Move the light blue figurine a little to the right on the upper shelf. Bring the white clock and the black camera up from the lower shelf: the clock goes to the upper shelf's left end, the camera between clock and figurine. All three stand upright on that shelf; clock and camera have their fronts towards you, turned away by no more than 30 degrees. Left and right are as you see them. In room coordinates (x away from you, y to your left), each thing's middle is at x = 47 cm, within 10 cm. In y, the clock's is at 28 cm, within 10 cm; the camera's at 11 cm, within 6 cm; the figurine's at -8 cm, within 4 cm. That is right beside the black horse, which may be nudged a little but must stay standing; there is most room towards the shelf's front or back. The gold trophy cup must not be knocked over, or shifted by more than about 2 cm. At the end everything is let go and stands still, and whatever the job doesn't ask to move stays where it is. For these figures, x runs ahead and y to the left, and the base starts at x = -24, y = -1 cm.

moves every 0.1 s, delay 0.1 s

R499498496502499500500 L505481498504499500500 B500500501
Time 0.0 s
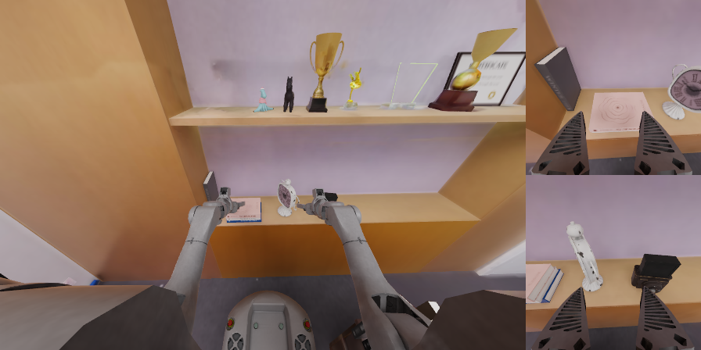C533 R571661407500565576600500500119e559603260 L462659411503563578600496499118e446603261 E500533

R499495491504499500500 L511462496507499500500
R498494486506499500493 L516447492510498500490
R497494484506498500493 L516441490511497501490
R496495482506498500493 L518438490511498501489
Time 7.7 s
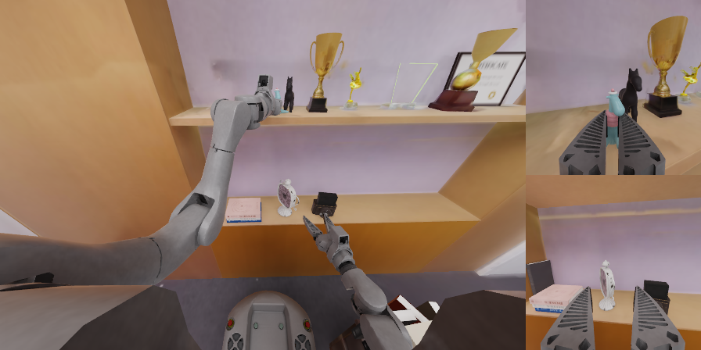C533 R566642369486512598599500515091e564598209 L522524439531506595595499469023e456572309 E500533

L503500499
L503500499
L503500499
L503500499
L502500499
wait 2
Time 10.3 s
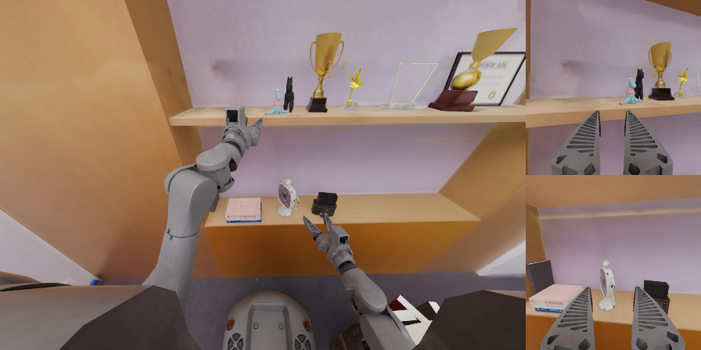C533 R566642369486512598599500515091e564598209 L493540400520491598598498480054e437599265 E500533

L466558478497501501500
L467560480496501501500
L467559481497501501500
L468561482497502501500
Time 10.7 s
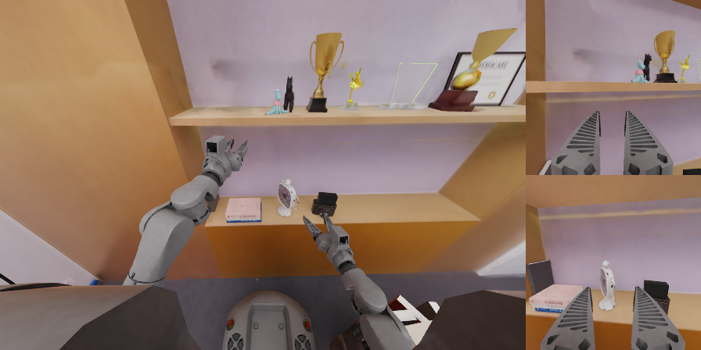C533 R566642369486512598599500515091e564598209 L479561393521493598598498479054e425599240 E500533

L468561482496502501500
L467560483496502501500
L467559484496502501500
L468558485496501501500
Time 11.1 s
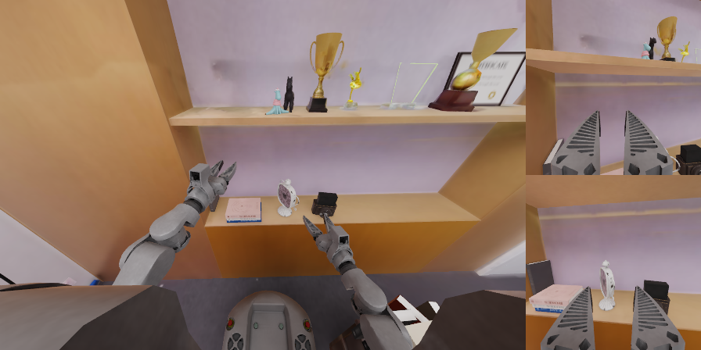C533 R566642369486512598599500515091e564598209 L466583387524498597597499476054e420593223 E500533

L468557485496501501500e499492478
L473548487497502501500
L476541490497501500500
L487522494
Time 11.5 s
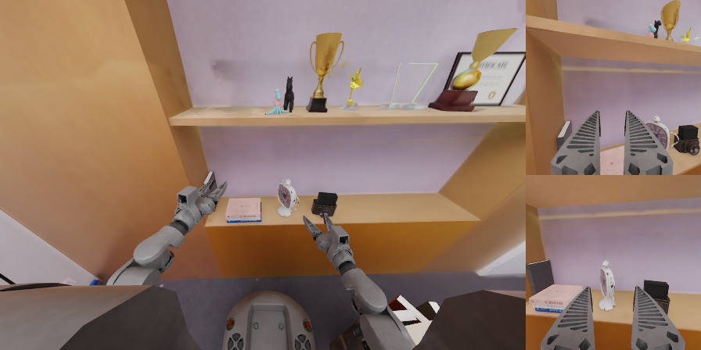C533 R566642369486512598599500515091e564598209 L455602383526502596596498474054e418590216 E500533

L495507498
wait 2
B504498504
B509496508
B514495511
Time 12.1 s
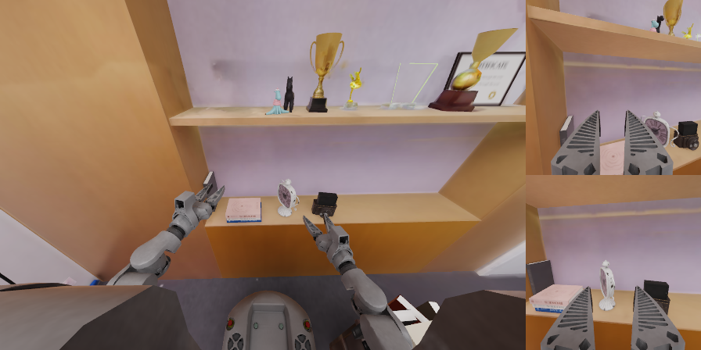C533 R565642370485512598599500515091e565598210 L453604382526503597597498474054e419590215 E500533

B517493513
B519492513
B520492513
B520492513
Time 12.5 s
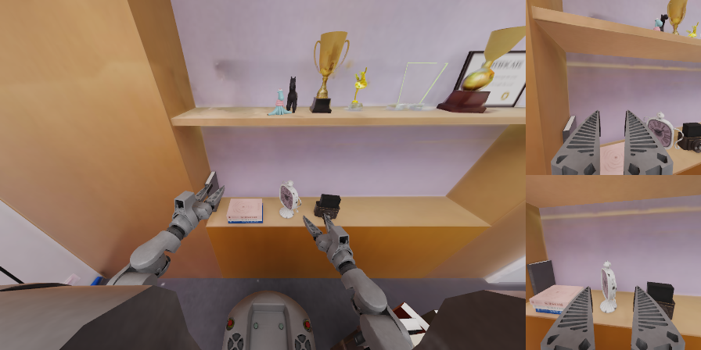C533 R556642373485512598599500515091e556598213 L444604385525503597597498475054e410590218 E500533

B520492513
B520492513
B520491513
B520491513
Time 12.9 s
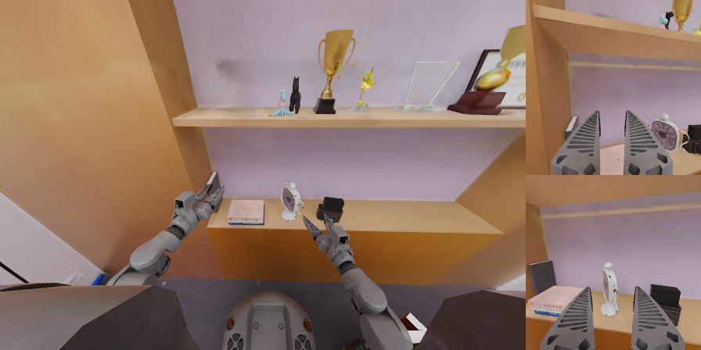C534 R556641371486512598599500515091e554598211 L444603384526503596596498474054e408589217 E500533

B520491513
B520491513
B520491513
B520492513
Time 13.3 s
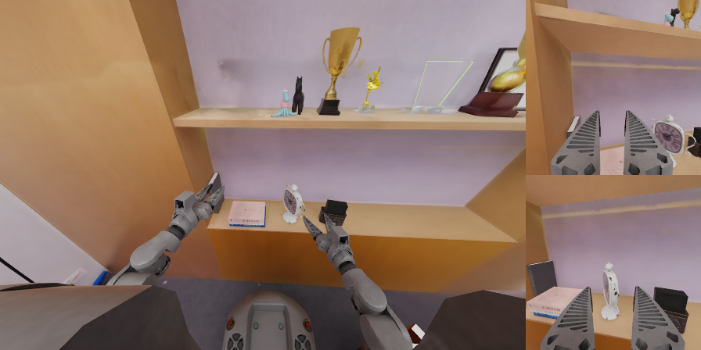C533 R557642375485512598599500515091e556598214 L445604387526503597597498475054e410590219 E500533

B520492513
B520492513
B520491513
B520491513
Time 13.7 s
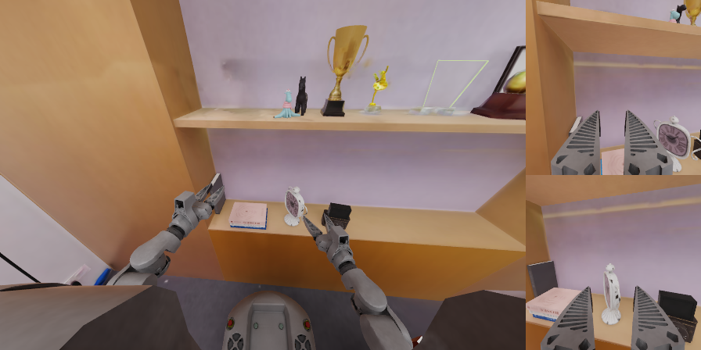C533 R560641374486512598599500514091e558597213 L448603387526503596596498474054e412589220 E500533

B520491513
B521491513
B521491513
B520491513
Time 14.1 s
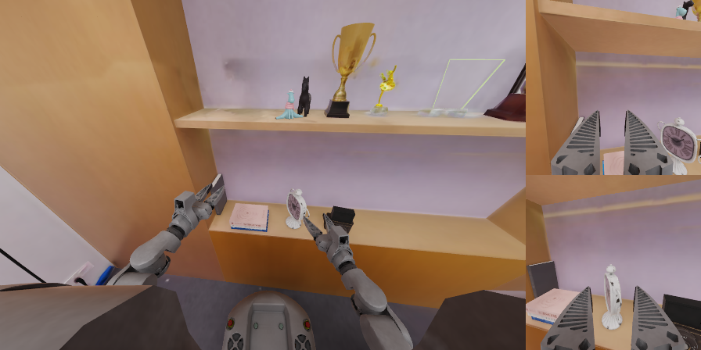C534 R559644370486512598599500514091e556600210 L447606384527503596596498473054e411592217 E500533

B520492513
B520492513
B520492513
B520491513
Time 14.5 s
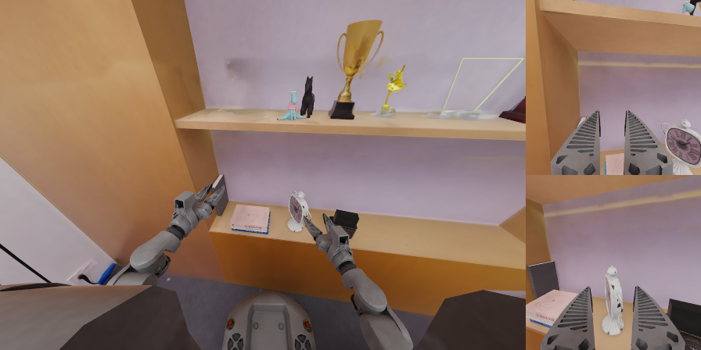C533 R560640373486512598599500515091e558596212 L448602385526503596596498474054e413588218 E500533

B520491513
B520491513
B520491513
B520491513
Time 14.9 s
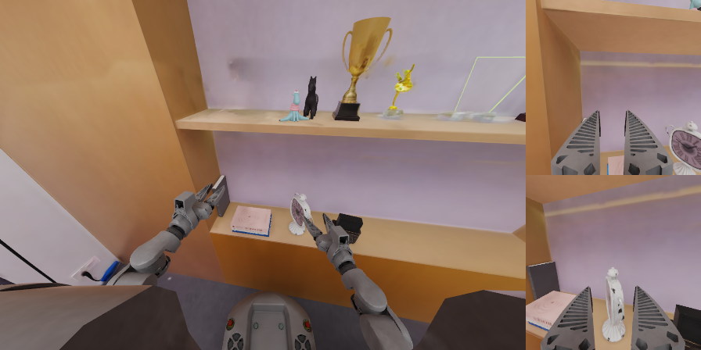C533 R559641374485512598599500515091e557598213 L446603387526503596597498474054e411589220 E500533

B520491513
B520491513
B520492514
B520492513
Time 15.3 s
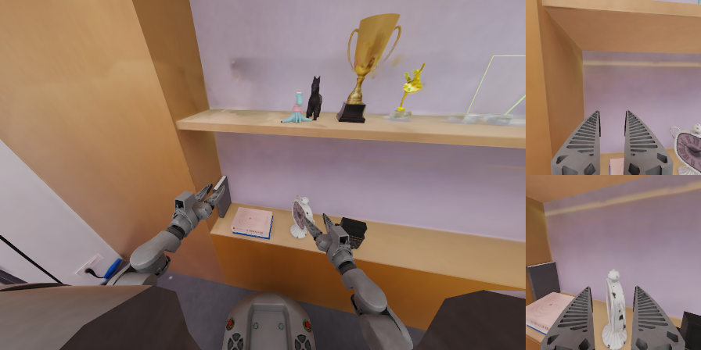C534 R560644372484512598599500516091e562600211 L448606382524503597597498476054e416592215 E500533

B520492513
B520491513
B520491513
B520491513
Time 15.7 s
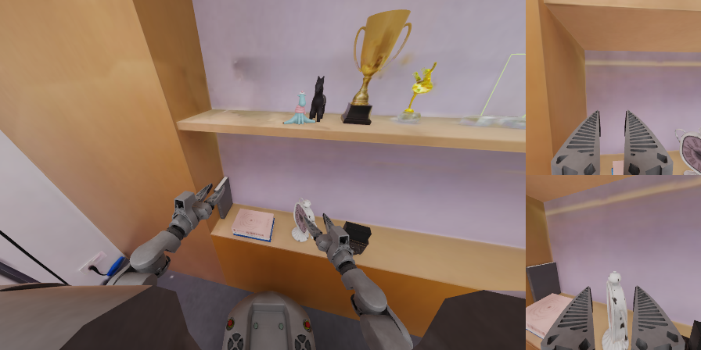C533 R559642373485512598599500515091e557598212 L447604386526503597597498474054e412590219 E500533

B520491514
B515493510
B510495506
B506496503
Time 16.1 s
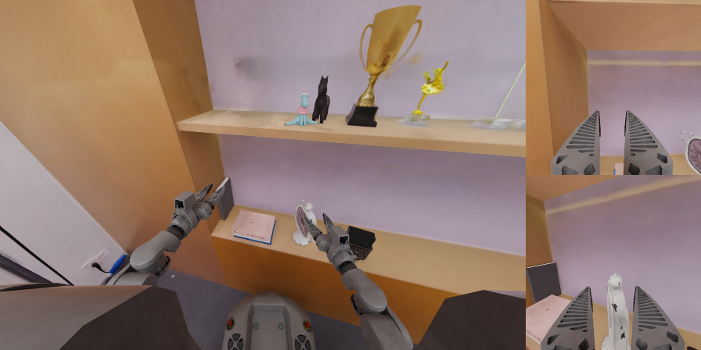C534 R562643373485512598599500515091e560599212 L450605385526503596597498474054e414590218 E500533

hold
hold
hold
hold
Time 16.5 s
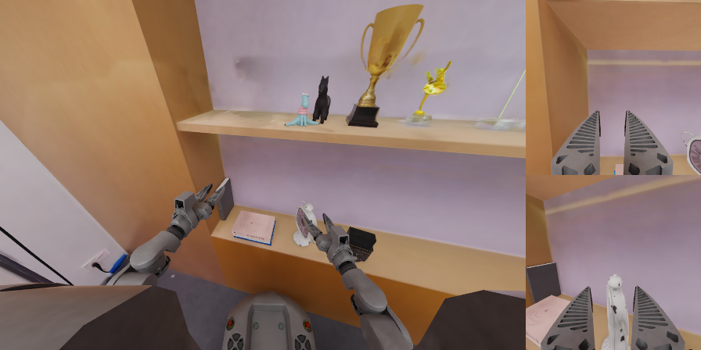C534 R560642369487512598599500514091e557599210 L448604383527503596596498473054e411590216 E500533

hold
R500502513
R500504525501501499500
R499503533
R497501534501501500500
R496501535
